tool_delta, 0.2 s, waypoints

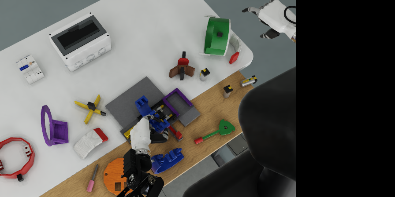R 334 909 683, -67 74 -5, -65 -56 51, 92, tips -118 90 152, -124 198 155, -106 114 121, -122 112 104, -143 110 95. L 49 1071 400, 80 30 52, -57 7 82, 27, tips 48 113 187, 51 175 197, 52 125 145, 71 130 131, 93 133 126. Camera 1173, 0 91 42, 100 0 0

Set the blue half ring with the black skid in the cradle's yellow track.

R500500500 L499500500500500500513t500497500i500504500
